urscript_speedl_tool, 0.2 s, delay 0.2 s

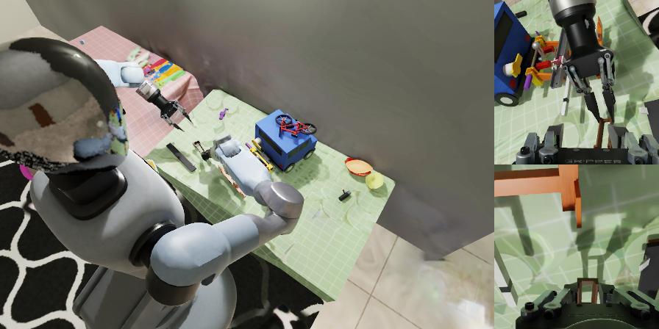R -194 1084 766, -45 74 50, -80 -8 -59, 23. L -254 960 820, 67 66 -33, -69 40 -60, 49. Camera 1122, 0 84 55, 100 0 0

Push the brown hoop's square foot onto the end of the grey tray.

speedl(in_tool([-0.020, 0.001, -0.042, -0.10, 0.02, 0.65]), a=5) # right
rq_move(255) # right
speedl(in_tool([0.000, 0.000, 0.000, 0.00, 0.00, 0.00]), a=5) # left
rq_move(132) # left
